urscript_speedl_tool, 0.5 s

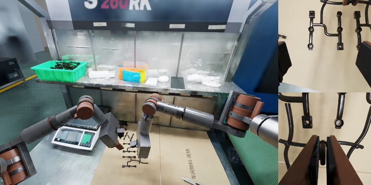R 9 588 452, -12 99 7, -7 -8 99, 6. L -90 548 483, 45 89 8, 8 5 -100, 67. Base. Camera 714, 0 47 88, 100 -1 0

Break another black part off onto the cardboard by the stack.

speedl(in_tool([0.000, 0.000, 0.000, 0.00, 0.00, 0.00]), a=5) # right
rq_move(255) # right
speedl(in_tool([0.002, -0.002, 0.052, -0.03, 0.01, 0.01]), a=5) # left
rq_move(20) # left
set_base([0.000, 0.000, 0.000])
